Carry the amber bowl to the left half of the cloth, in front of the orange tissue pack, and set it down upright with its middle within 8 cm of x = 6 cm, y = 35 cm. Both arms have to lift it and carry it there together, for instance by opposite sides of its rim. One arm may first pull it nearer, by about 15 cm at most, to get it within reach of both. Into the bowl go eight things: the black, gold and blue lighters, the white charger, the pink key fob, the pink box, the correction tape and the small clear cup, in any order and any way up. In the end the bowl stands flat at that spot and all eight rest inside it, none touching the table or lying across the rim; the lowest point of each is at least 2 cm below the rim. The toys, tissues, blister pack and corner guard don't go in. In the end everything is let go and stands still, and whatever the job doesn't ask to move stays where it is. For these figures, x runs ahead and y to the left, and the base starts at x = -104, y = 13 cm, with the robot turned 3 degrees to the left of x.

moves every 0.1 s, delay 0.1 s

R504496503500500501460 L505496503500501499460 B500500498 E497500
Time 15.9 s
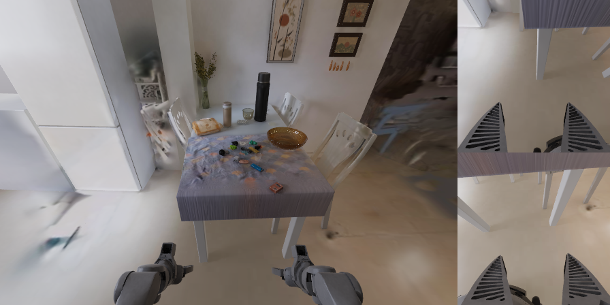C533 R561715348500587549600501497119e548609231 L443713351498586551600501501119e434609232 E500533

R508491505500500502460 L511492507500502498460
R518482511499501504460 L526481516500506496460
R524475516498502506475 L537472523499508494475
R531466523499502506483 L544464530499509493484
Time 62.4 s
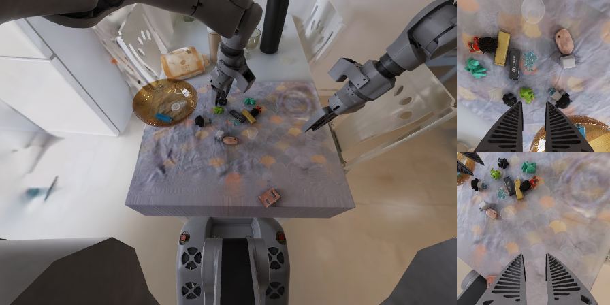C560 R569621347466594503586531541043e628535281 L491631389480597517437500422044e460503320 E500560

L546512500503507504500
L530510498501505503500
L511505499501502502500
L502503499
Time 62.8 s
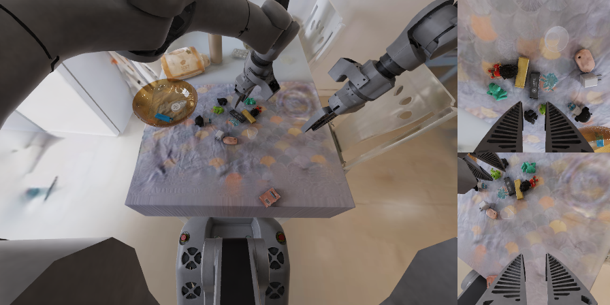C560 R569621347466594503586531541043e628535281 L511635390477594523430500428044e480512315 E500560

L497500501
L497500503
L497500503
L497500502
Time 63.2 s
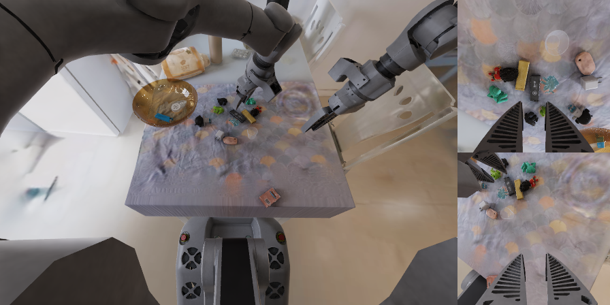C560 R569621347466594503586531541043e628535281 L512635390476594523430500428044e481513315 E500560

L497500502
L497500502
L497500502
L497500502
L497500502
L497500502
L498500501
hold
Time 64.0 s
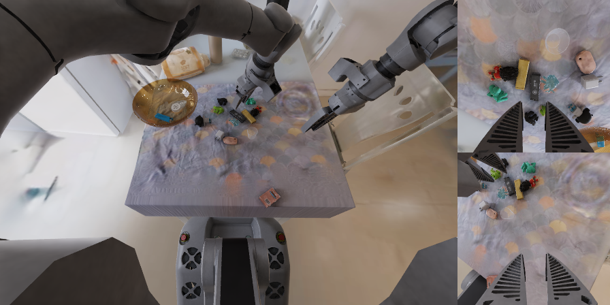C560 R569621347466594503586531541043e628535281 L511635390476594524430500428044e481513315 E500560

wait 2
L497505501500501500500
L496511502500502500500
L494523505500503500500
L492532507499504500500
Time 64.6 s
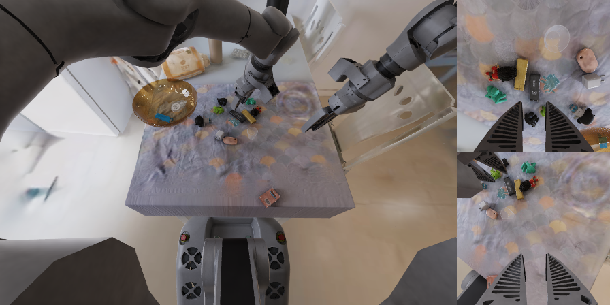C560 R569621347466594503586531541043e628535281 L510638391476594525429500430044e481515315 E500560

L493531505
L495527503
L498518502
L499512501
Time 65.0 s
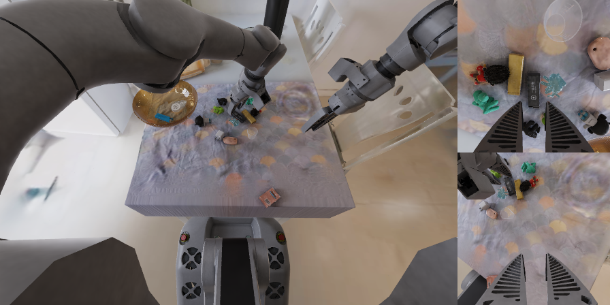C560 R569621347466594503586531541043e628535281 L507649394477594524427500432044e483524313 E500560

L501505501
L501502500
hold
hold
